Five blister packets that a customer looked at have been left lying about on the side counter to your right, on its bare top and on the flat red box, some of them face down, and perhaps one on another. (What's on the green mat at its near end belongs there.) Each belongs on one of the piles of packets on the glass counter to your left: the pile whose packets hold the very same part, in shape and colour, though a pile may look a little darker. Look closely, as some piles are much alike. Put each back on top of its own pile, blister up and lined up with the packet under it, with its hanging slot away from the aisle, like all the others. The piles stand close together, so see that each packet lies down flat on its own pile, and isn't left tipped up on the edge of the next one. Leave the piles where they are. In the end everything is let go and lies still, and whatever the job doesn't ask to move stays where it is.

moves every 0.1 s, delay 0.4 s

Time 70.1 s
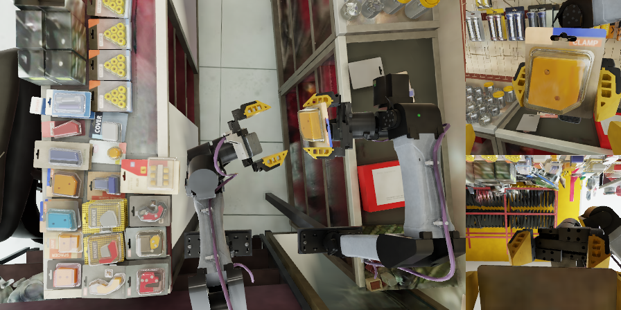C586 R552655269404526499501501400087 L536649268593489535535502406092

L503489499507499500500
L502490499507499500500
L501491500506499500500
L500493501504499500500
L500494501
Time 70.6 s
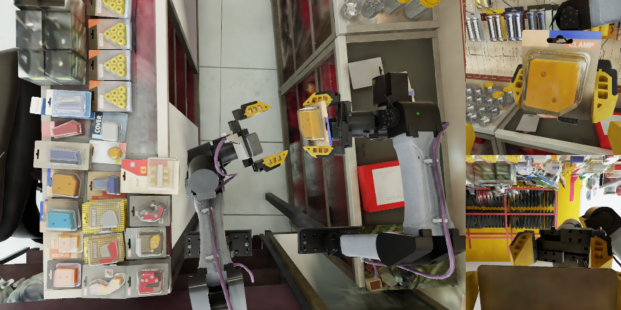C586 R552656270404526499501500400087 L536648268593489534535503406092

L500496502
L500497501
L499497501
L502497501501500500500
L505498501501502500500
